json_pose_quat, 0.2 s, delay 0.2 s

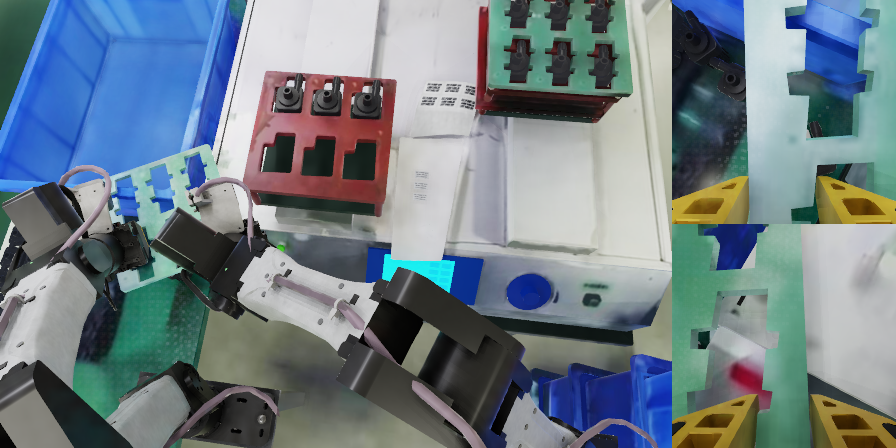R 256 234 190, 51 33 -80, 47 -88 -6, 25. L 219 402 204, 40 28 -87, 46 -88 -8, 32. Camera 54 6 880, 32 9 -94, 13 -99 -6
{"right": {"position": [0.256, 0.234, 0.190], "rotation": [0.107, -0.922, -0.220, -0.301], "gripper": 0.025}, "left": {"position": [0.219, 0.402, 0.204], "rotation": [0.096, -0.942, -0.221, -0.233], "gripper": 0.032}}

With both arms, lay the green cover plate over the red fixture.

{"right": {"position": [0.260, 0.246, 0.254], "rotation": [0.117, -0.914, -0.216, -0.322], "gripper": 0.000}, "left": {"position": [0.226, 0.412, 0.261], "rotation": [0.106, -0.935, -0.218, -0.259], "gripper": 0.000}}
